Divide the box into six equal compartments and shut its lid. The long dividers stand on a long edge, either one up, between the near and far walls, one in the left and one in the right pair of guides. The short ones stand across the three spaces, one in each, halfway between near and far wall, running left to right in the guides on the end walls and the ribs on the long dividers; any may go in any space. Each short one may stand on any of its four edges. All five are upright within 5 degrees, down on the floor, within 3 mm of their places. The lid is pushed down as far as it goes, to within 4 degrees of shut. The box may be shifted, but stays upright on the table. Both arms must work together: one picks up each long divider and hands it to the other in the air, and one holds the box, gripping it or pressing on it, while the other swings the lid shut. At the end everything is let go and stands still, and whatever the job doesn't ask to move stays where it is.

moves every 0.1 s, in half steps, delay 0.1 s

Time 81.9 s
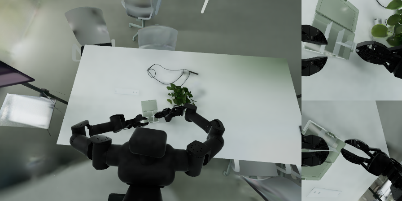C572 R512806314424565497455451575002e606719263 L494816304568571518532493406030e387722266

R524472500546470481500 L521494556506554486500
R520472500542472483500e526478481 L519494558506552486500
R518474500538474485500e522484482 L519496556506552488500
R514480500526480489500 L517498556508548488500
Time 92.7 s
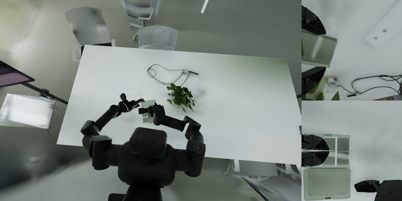C572 R500813315482598497490501599002e574736271 L481821350560571537561429536080e401734268

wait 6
R498502498500502500500
R496504496500504500500
R494508496
R494510498
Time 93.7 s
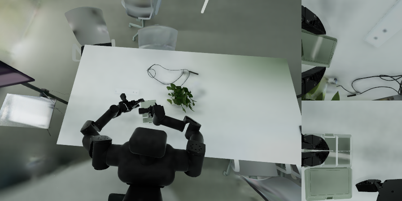C572 R500813315482598498491501600002e574736271 L481821350560571537561429536080e401734268

R498510498
R496510498
R496508498
R496508500
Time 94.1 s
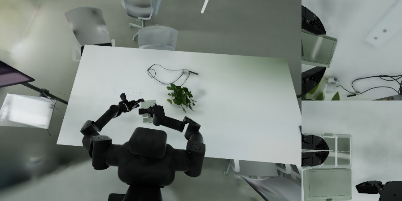C572 R500815315483598498491500600002e573737270 L481821350560571537561429536080e401734268

R494508500
R492508498
R490506498
R490506498
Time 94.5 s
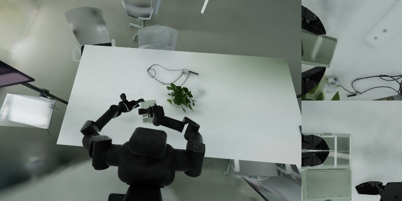C572 R500817315483598498491500600002e572737270 L481821350560571537561429536080e401734268

R492504498
R496502498
R496502498
R496502498
hold
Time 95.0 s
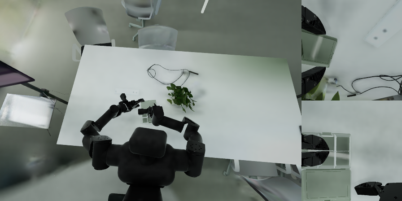C572 R499818315482598498491501600002e572738270 L481821350560571537561429536080e401734268

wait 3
R500492500
R500482500
R502476502
R508476504502502500500
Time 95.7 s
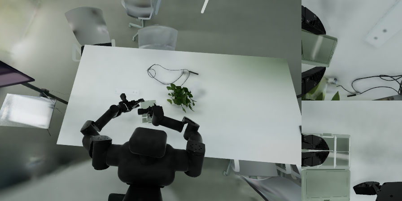C572 R498815315482598497491501600002e572737270 L481821350560571537561429536080e401734268

R508486502
R504494502
R504498502
R504500502
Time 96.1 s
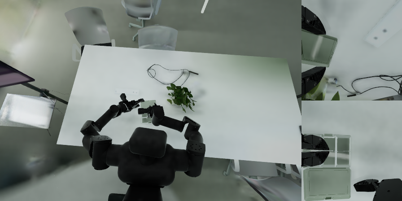C572 R499813315481598498492501600002e573737271 L481821351560571537561429536080e401734268

R504500502
R504500502
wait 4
R496502498
R494506494500502500500
R494508494
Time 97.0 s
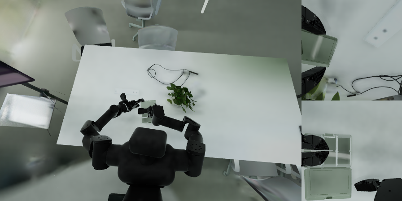C572 R499813315482598498493500600002e573737271 L481821351560571537561429536080e401734268

R496510496
R498510498
R498510498
R498510498
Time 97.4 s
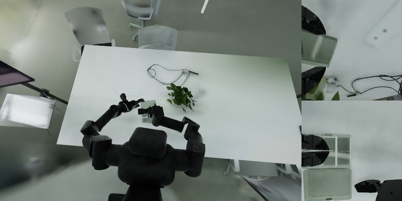C572 R499815315482598499493500600002e572737270 L481821351560571537561429536080e401734268

R496508498
R494508500
R490508498
R490508498
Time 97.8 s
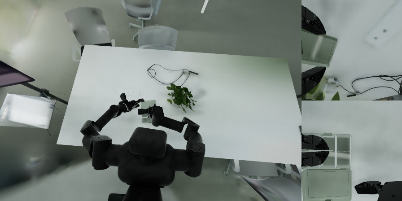C572 R498816315482598499493500600002e572738270 L481821351560571537561429536080e401734268

R490508498
R494506498
R496502498
R496500498
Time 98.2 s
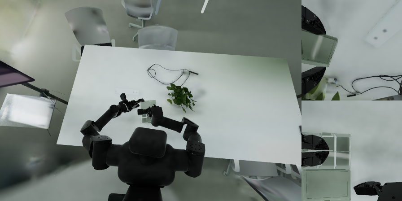C572 R497818315482598499493500600002e571738269 L481821351560571537561429536080e401734268

R496500498
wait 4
R500492500
R500482500
R502476504500502500500
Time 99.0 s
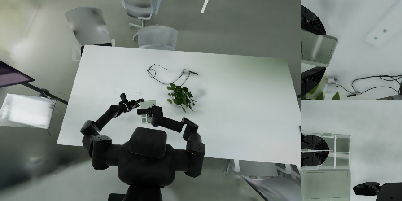C572 R497817314482598498493501600002e570738269 L481821351560571537561429536080e401734268

R506474506502504500500
R504484506
R502494502
hold
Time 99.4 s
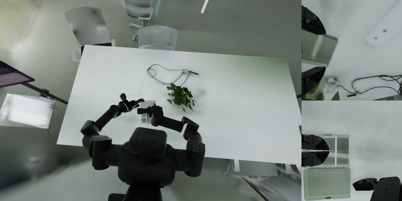C572 R497813315481598499495500600002e571737270 L481821351560571537561429536080e401734268

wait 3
R502504500
R500506500
R500510500
R498512500
R498512498
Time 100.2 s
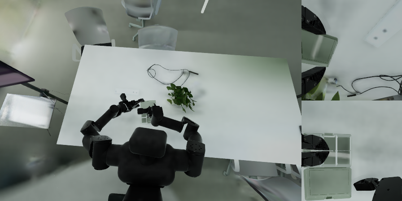C572 R497814315482598499495500600002e571738270 L481821351560571537561429536080e401734268

R498510498
R498508500
R498506500
R496506500
